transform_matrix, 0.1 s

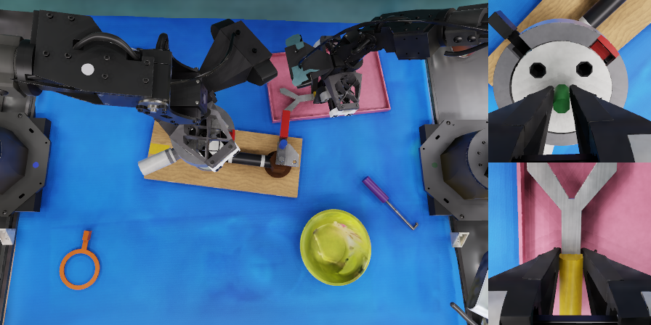R 154 -164 29, -5 21 -98, 98 18 -1, 15. L 24 56 187, 10 -11 -99, -76 -65 -1, 11. Camera -129 7 668, 21 -3 -98, 1 -100 3
right matrix: -0.172 0.984 -0.050 0.154 0.962 0.179 0.209 -0.164 0.214 -0.013 -0.977 0.029; gripper: 0.015
left matrix: 0.641 -0.760 0.105 0.024 -0.751 -0.650 -0.114 0.056 0.155 -0.006 -0.988 0.187; gripper: 0.011

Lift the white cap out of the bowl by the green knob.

right matrix: -0.170 0.984 -0.052 0.154 0.962 0.177 0.209 -0.164 0.215 -0.015 -0.977 0.029; gripper: 0.000
left matrix: 0.641 -0.760 0.105 0.024 -0.747 -0.650 -0.141 0.051 0.176 0.012 -0.984 0.196; gripper: 0.000
